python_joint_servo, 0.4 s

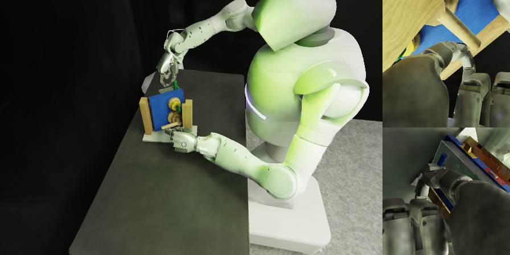R joints 97 -47 -25 63 -76 20 28, 529 -237 143, -22 37 -90, -97 -18 17, 0, tips -43 -89 190, -42 -92 190, -29 -73 101, -9 -76 96, 11 -84 87. L joints 26 -30 36 87 -94 -38 -9, 493 25 92, 52 -78 -34, 84 54 4, 0, tips -37 93 186, -39 98 187, -23 80 98, -2 81 92, 15 86 84. Camera 364 727 826, 4 -70 -72, -100 -5 0
right.servo_j([1.691, -0.814, -0.441, 1.108, -1.322, 0.349, 0.486])
right.gripper.move(0.000)
right.move_thumb(-0.043, -0.089, 0.190)
right.move_index(-0.042, -0.092, 0.190)
right.move_middle(-0.029, -0.073, 0.101)
right.move_ring(-0.009, -0.076, 0.096)
right.move_little(0.011, -0.084, 0.087)
left.servo_j([0.457, -0.525, 0.635, 1.516, -1.634, -0.658, -0.164])
left.gripper.move(0.000)
left.move_thumb(-0.037, 0.093, 0.186)
left.move_index(-0.039, 0.098, 0.187)
left.move_middle(-0.023, 0.080, 0.098)
left.move_ring(-0.002, 0.081, 0.092)
left.move_little(0.015, 0.086, 0.084)

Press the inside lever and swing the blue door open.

right.move_thumb(-0.043, -0.088, 0.190)
right.move_index(-0.042, -0.093, 0.190)
left.servo_j([0.433, -0.586, 0.654, 1.575, -1.611, -0.649, -0.165])
left.move_thumb(-0.037, 0.093, 0.187)
